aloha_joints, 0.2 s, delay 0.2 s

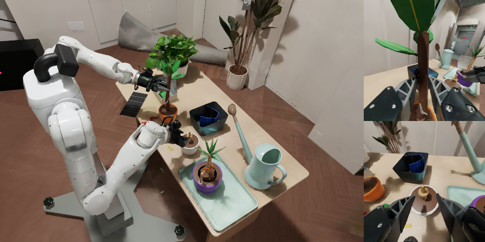R joints -98 -64 84 -127 42 59 -20, 439 -175 146, 74 20 -64, 21 -98 -5, 46. L joints 47 -21 -18 -111 -73 -9 -3, 483 103 224, 70 -69 -19, -67 -73 15, 20. Camera 83 -829 1082, 31 59 -74, 89 -46 0
[0.827, -0.358, -0.320, -1.939, -1.265, -0.153, -0.044, 0.24, -1.716, -1.112, 1.472, -2.212, 0.731, 1.035, -0.341, 0.56]

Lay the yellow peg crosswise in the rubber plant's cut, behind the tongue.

[0.804, -0.359, -0.333, -1.937, -1.334, -0.080, -0.058, 0.07, -1.713, -0.987, 1.357, -2.214, 1.008, 1.019, -0.540, 0.57]
